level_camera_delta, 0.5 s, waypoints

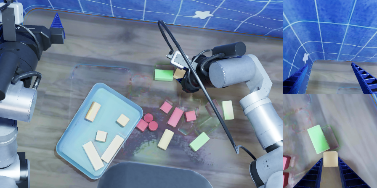R 130 1113 298, -45 87 22, 43 0 90, 37. L -260 803 366, 4 47 88, 100 1 -5, 103. Camera 1135, 0 98 20, 100 0 0

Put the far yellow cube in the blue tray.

R499479501500500499479
